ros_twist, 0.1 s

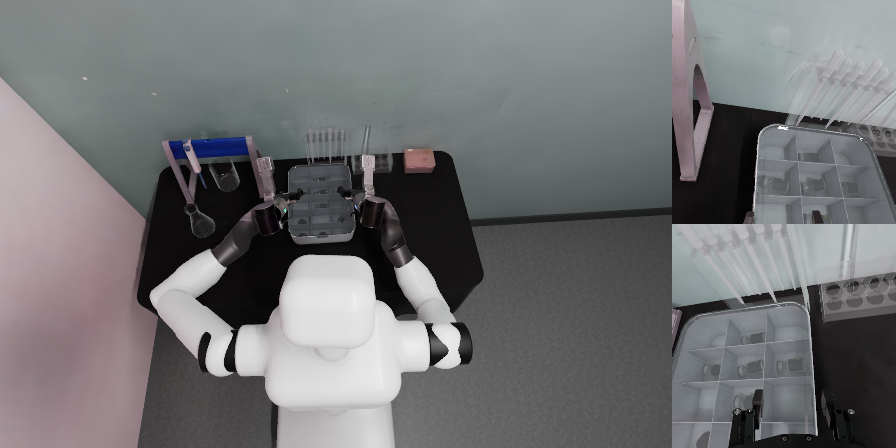R 574 -73 158, 74 20 -64, 5 -97 -24, 56. L 558 135 170, 76 -16 -64, 2 -96 26, 57. Camera -134 -2 1236, 47 -1 -88, -3 -100 0

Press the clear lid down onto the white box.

right_twist: {linear: {x: -0.004, y: 0.009, z: 0.025}, angular: {x: 0.02, y: -0.02, z: 0.01}}
right_gripper: {position: 0.056}
left_twist: {linear: {x: 0.001, y: -0.002, z: 0.026}, angular: {x: 0.00, y: 0.00, z: 0.00}}
left_gripper: {position: 0.056}
